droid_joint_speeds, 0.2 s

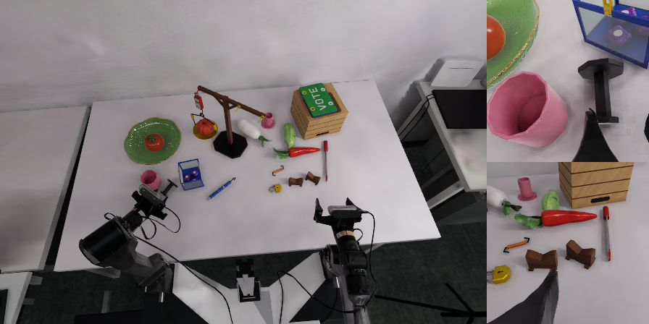R joints -6 0 0 4 25 -2, 171 -308 132, 93 -5 -36, -7 -100 -3, 99. L joints 39 88 -15 77 -47 -3, 280 312 55, 74 -32 -59, -59 -74 -33, 41. Camera -148 1 1034, 49 -1 -87, -7 -100 -3

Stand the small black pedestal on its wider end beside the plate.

[0.00, 0.00, 0.00, 0.00, 0.00, 0.00, 0.00, -0.21, 0.20, -0.04, -0.37, 0.03, 0.23, 0.60]
